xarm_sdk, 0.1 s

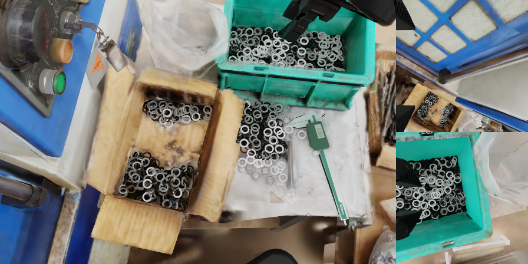R 536 -419 160, 26 10 -96, 67 -74 10, 39. L 271 234 549, 59 -10 -80, -14 -99 2, 108. Camera 210 -10 930, 27 -16 -95, -51 -86 0
right.set_servo_cartesian([535.9, -418.7, 159.7, 173.9, -15.1, 43.7])
right.set_gripper_position(307)
left.set_servo_cartesian([270.9, 234.2, 548.5, 178.7, -36.4, -7.4])
left.set_gripper_position(850)

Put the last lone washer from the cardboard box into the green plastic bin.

right.set_servo_cartesian([537.6, -418.6, 195.7, 172.8, -16.9, 44.0])
right.set_gripper_position(311)
